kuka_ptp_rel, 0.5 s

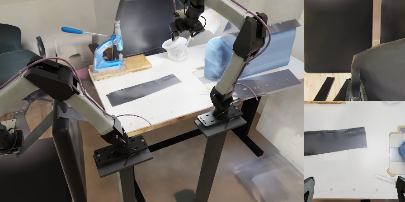R joints 15 76 90 -80 6 14, 276 -175 297, 43 0 -90, -1 -100 -1, 90. L joints 77 118 86 -57 19 85, 140 591 59, 32 -8 -94, -14 -99 3, 9. Camera -612 381 802, 69 -32 -65, -41 -91 0

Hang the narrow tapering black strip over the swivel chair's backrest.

L: PTP_REL {A1 -0.07, A2 -0.76, A3 -3.83, A4 3.05, A5 0.08, A6 -0.02}
L: GRIP(0.0)
